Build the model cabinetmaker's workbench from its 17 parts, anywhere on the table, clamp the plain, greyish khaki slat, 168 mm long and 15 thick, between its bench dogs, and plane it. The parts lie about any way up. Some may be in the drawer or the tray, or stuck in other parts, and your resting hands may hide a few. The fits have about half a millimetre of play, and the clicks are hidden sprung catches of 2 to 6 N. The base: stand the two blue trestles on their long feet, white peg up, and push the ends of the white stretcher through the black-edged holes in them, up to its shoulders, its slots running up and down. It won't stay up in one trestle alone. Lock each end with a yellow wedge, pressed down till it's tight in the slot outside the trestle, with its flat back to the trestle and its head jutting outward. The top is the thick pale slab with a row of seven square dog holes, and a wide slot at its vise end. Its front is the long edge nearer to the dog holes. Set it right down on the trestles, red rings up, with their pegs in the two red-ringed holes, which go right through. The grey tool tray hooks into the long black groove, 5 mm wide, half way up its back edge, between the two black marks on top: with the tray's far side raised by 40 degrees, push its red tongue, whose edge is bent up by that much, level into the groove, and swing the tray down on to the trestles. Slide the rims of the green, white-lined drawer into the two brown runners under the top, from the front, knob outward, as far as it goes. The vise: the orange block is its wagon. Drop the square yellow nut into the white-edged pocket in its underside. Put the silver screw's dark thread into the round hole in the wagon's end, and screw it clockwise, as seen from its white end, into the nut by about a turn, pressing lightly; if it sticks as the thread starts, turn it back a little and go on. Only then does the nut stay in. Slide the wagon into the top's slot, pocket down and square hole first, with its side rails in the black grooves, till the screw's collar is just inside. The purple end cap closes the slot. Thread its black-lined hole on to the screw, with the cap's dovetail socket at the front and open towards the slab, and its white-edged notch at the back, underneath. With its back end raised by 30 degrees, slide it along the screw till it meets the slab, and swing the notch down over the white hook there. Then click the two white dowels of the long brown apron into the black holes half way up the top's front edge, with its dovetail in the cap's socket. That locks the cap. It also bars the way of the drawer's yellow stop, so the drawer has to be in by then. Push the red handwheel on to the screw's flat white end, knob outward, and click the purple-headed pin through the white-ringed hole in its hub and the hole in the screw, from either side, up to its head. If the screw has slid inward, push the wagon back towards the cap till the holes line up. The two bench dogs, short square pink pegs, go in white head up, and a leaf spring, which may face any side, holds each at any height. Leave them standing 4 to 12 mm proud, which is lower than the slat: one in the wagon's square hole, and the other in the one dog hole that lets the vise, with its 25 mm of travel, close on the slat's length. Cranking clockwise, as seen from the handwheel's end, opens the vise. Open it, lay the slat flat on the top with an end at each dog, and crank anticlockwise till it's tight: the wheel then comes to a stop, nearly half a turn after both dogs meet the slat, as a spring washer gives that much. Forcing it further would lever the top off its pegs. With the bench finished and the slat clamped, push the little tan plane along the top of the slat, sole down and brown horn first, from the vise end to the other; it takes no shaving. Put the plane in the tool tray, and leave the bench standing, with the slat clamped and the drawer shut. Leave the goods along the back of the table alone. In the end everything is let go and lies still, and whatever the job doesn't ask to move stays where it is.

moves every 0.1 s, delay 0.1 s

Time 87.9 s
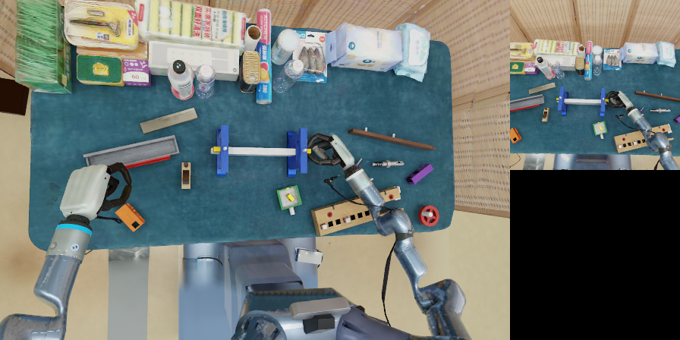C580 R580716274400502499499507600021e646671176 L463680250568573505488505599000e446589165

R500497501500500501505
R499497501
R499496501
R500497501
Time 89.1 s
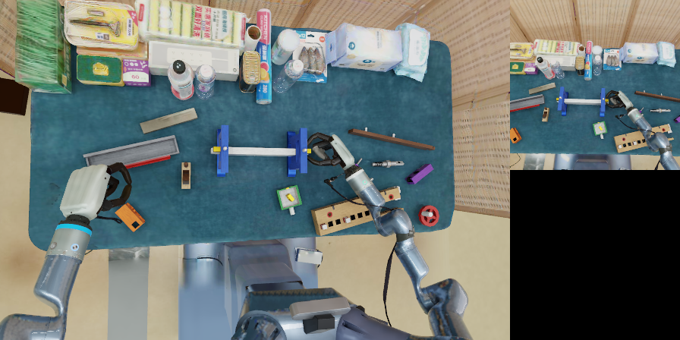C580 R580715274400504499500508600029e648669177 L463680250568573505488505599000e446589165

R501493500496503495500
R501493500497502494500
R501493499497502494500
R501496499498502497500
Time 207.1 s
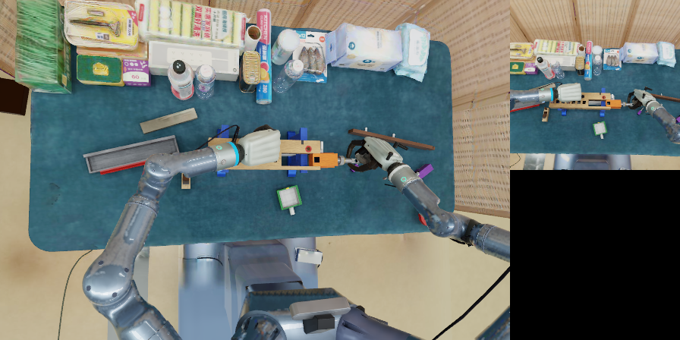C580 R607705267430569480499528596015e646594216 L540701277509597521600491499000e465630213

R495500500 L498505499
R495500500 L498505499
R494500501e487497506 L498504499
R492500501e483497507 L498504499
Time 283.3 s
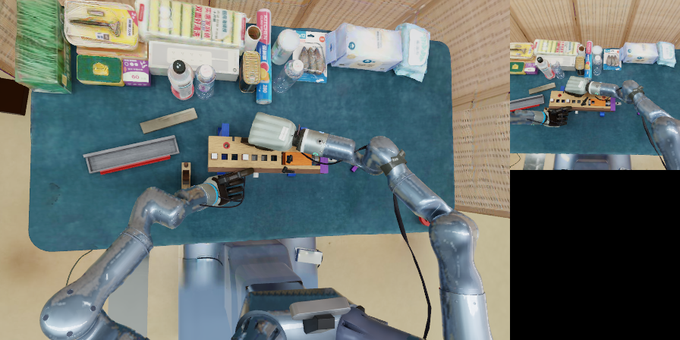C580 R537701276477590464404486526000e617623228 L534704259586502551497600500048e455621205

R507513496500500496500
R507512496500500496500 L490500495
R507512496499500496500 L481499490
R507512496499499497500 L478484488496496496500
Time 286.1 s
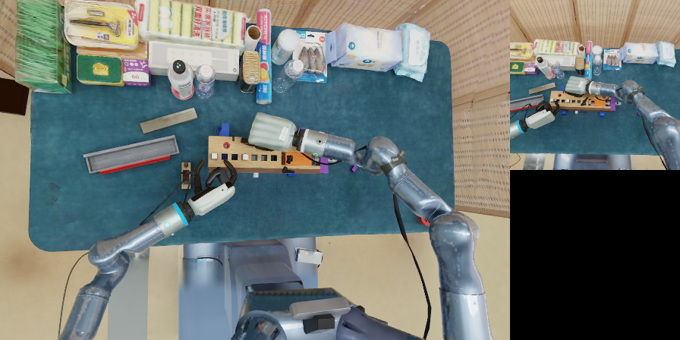C580 R537701276477590464404486526000e617623228 L510690264501550586600501499048e445640172

R507513496500499496500
R507513496500499496500
R507513496500499496500
R507513496500499496500
R508513496500500496500
R508514496500500496500
R507513496499500496500
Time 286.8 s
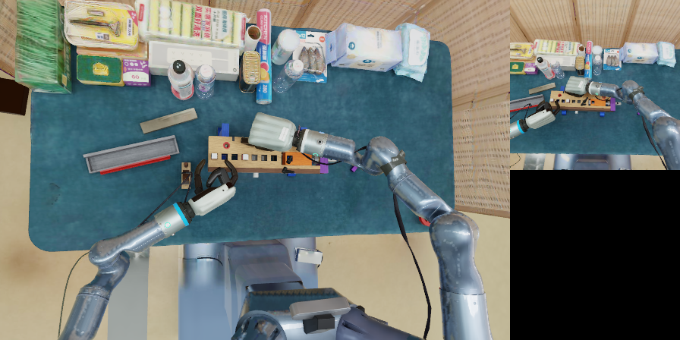C580 R537701276477590464404486526000e617623228 L510690264501550587600500498048e445640172

R507513496499499496500
R507513496499499496500
R507513496500499496500
R507513496500499496500
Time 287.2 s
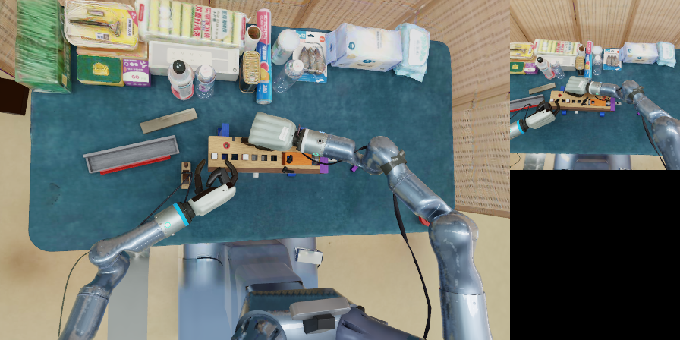C580 R537701276477590463404486526000e617623228 L510690264501550587600500498048e445640172

R507513496500499496500
R507513496500499496500 L500506505500500500484
R507513496500499496500 L500513510500500500484
R507513496500499496500 L500516511499500500495
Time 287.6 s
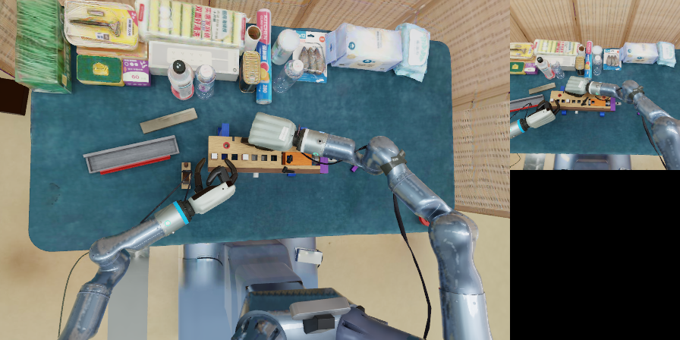C580 R537701276477590463404486526000e617623228 L510691265501550587600500499043e446642173

R507513496500500496500 L502515509
R507513496500500496500 L502511506
R507513496499500496500 L501508503
R507513496499499496500 L501504501
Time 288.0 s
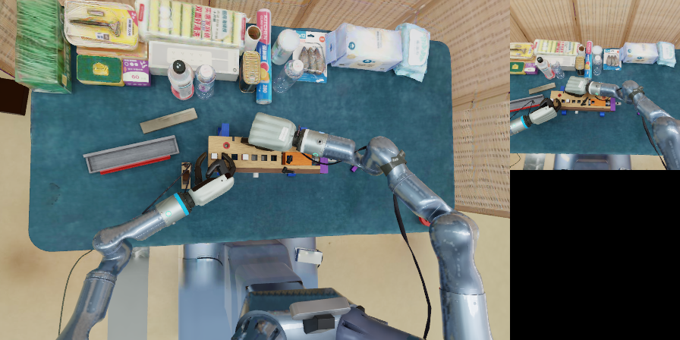C580 R537701276477590464404486526000e617623228 L510697269501550586600500499039e448645178

R507513496500499496500 L500502499
R507513496500499496500
R507513496500500496500
R507513496500500496500
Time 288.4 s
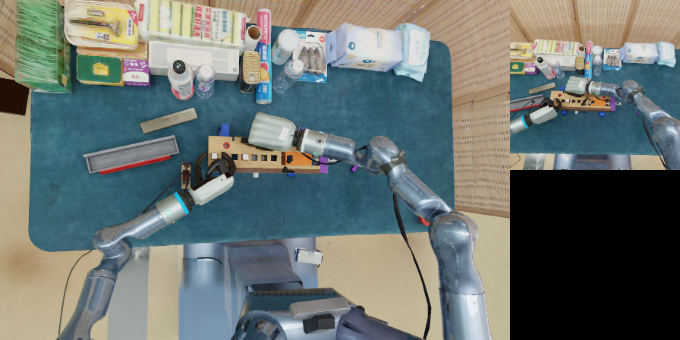C580 R537701276477590464404486525000e617623228 L510697269501550586600500499039e448646178

R507512496499500496500
R507512496499499496500
R507512496500499496500
R507513496500499496500 L500500500500500500463
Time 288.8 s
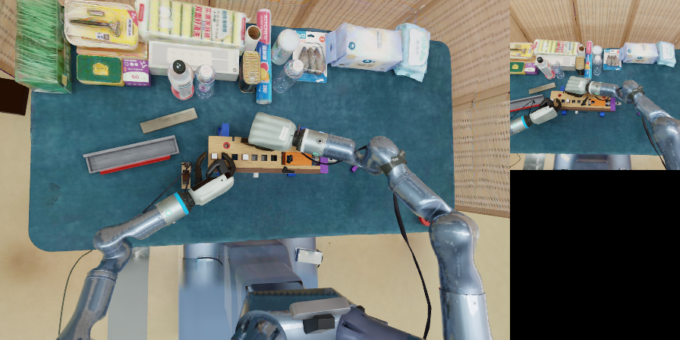C580 R537701276477590463404486526000e617623228 L510697269501550586600500499039e448646178

R507512496500499496500 L500500500500500500463
R507513496500500496500 L500500500500500500493
R507513496500499496500 L500500500500500500493
R507512496499500497500 L500500500500500500493
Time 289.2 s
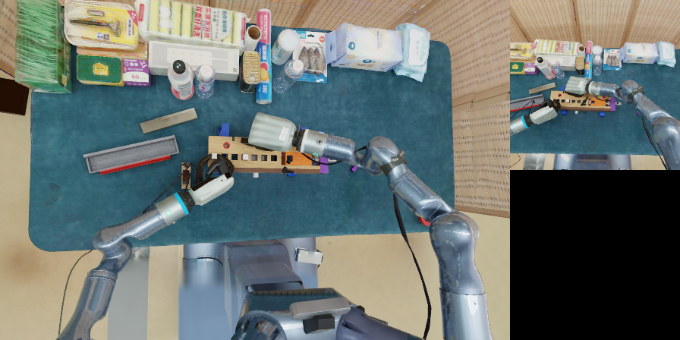C580 R537701276477590464404486526000e617623228 L510697269501550586600500499013e448646178

R507513496500499497500
R507513496500499496500
R507513496500500496500
R507513496500500496500
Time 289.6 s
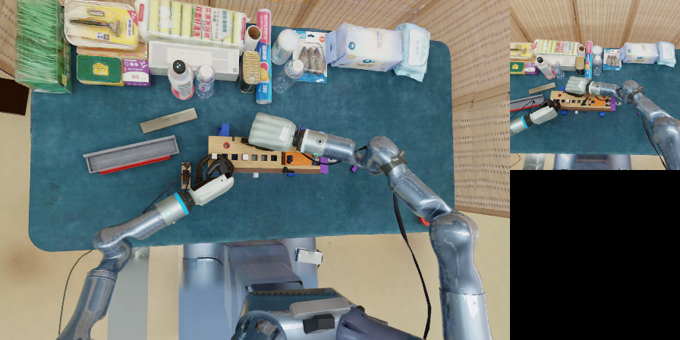C580 R537701276477590464404486525000e617623228 L510697269501550586600500499013e448646178

R507512496499500496500
R507512496499499496500
R507512497500499496500
R507512496500499496500
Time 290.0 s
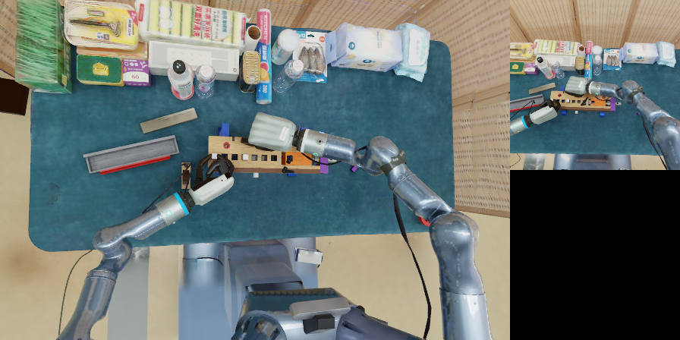C580 R537701276477590463404486526000e617623228 L510697269501550586600500499013e448646178

R507512496500499496500
R507513496500499496500
R507513496500499496500 L500497500
R507513496500499496500 L500494500
R507513496500499496500 L500491500
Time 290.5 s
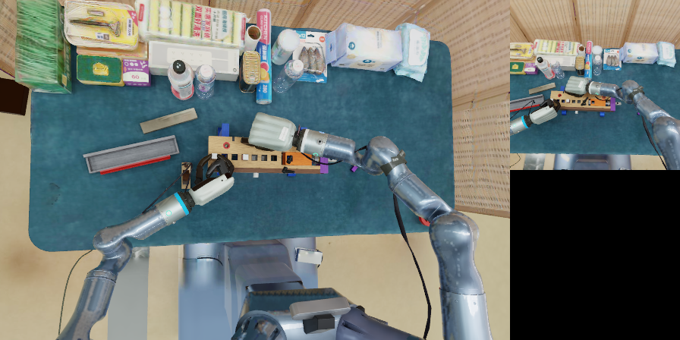C580 R537701276477590464404486526000e617623228 L510697269501550586600501498013e448645178

R507513497500500496500 L500490501
R507513497500500496500 L500490501
R507513497500500496500 L500490501
R507513497499500496500 L500490501
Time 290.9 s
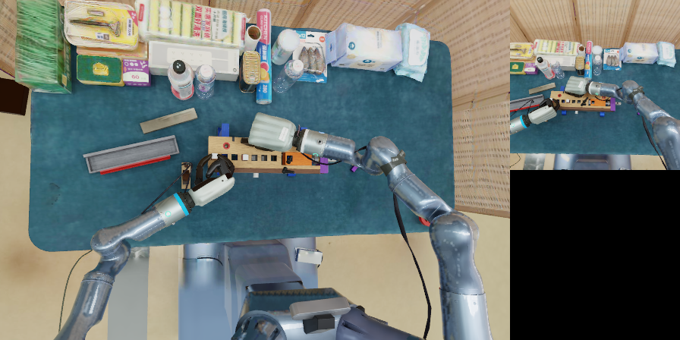C580 R537701276477590464404486525000e617623228 L510693269501550586600501498013e447643177

R507512497499500496500 L500490501
R507512497500499496500 L500490501
R507513497500499496500 L499491502
R507513497500499496500 L498495502
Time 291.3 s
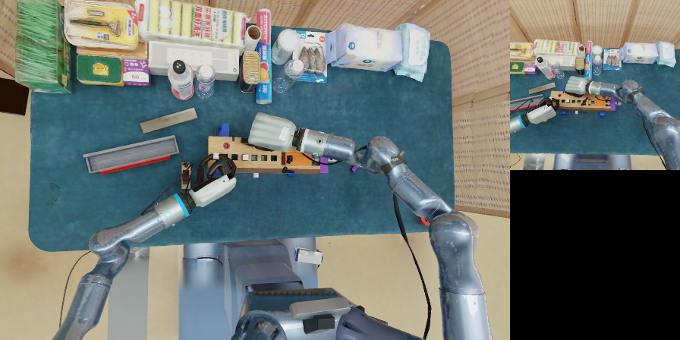C580 R537701276477590463404486526000e617623228 L511690269502550586600500498013e446641177

R507513497500499496500 L498498501
R507513497500500496500
R507513497500500496500
R507513497500500496500 L499499502
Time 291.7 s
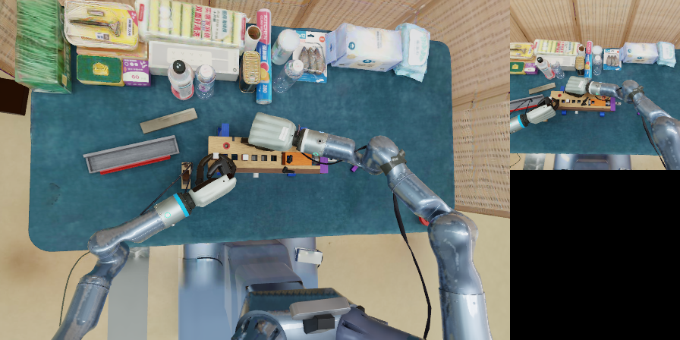C580 R537701276477590463404486525000e617623228 L510689269502550586600500498013e445640177

R507513497500500496500 L499499502
R507513497500500496500
R507512497500500496500
R507512497500500496500
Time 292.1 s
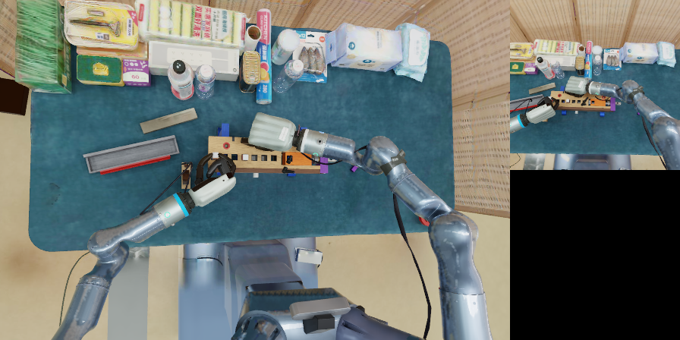C580 R537701276477590463404486526000e617623228 L510689269501550586600500498013e445640177

R507512497500499496500
R507512497500499496500
R507512497500500496500
R507512497500500496500
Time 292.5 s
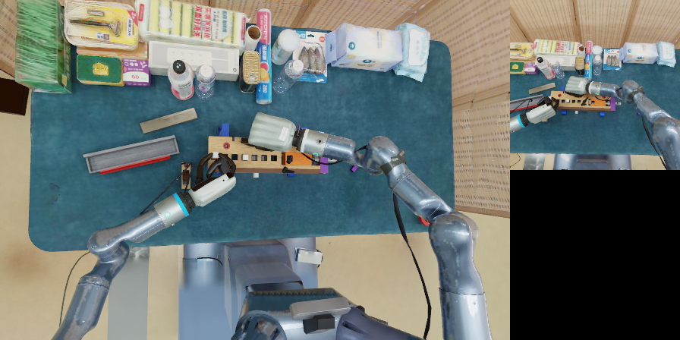C580 R537701276477590464404486525000e617623228 L510689269501550586600500498013e445640177

R507512497500500496500 L506495500
R507512497500499496500 L512489499
R507512497500499496500 L516489499
R507512497500500496500 L516494499
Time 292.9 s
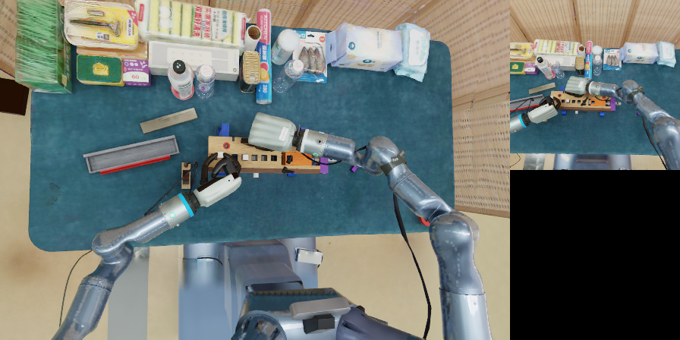C580 R537701276477590464404486526000e617623228 L514686269502550586600500498013e445639177

R507513497500500497500 L510506500
R507512497499500497500 L504514500
R507512497499499496500 L500512499
R507513497500499496500 L503503497
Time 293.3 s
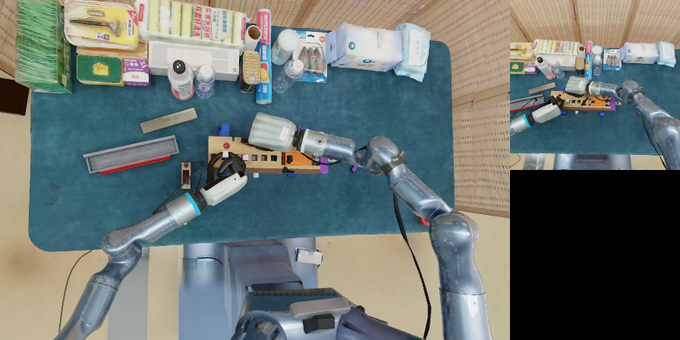C580 R537701276477590463404486526000e617623228 L516689269500551586600500499013e446641177

R507513497501499496500 L502500498
R507513497500500496500 L502500499
R507513497500500496500
R507512497500500496500
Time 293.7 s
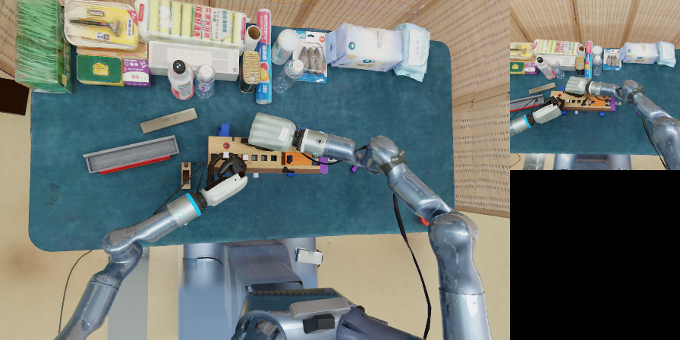C580 R537701276477590463404486525000e617623228 L517688269501551586600500499013e446641177

R507512497500500496500
R507512497500500496500
R507512497499500496500
R507512497499500496500
